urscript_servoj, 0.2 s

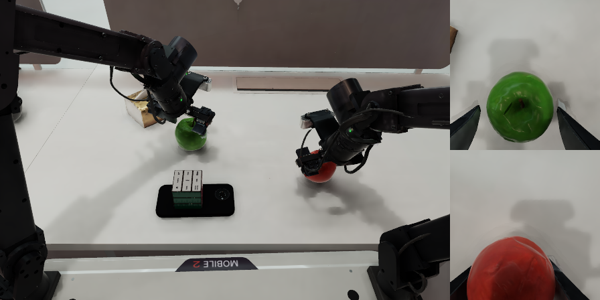R joints 17 68 36 -32 -1 -3, 255 -234 38, 38 11 -92, 30 -95 0, 71. L joints -34 105 77 -36 -2 0, 369 68 67, 36 -22 -91, -54 -84 0, 86. Camera -199 1 512, 73 -3 -68, -3 -100 2
servoj([0.2899, 1.1907, 0.6287, -0.5552, -0.0139, -0.0464]) # right
rq_move(48) # right
servoj([-0.5869, 1.8339, 1.3487, -0.6346, -0.0378, 0.0029]) # left
rq_move(4) # left

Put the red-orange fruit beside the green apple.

servoj([0.3341, 1.1969, 0.7589, -0.6718, -0.0128, -0.0324]) # right
rq_move(86) # right
servoj([-0.5655, 1.6839, 1.3538, -0.7870, -0.0422, -0.0047]) # left
rq_move(0) # left
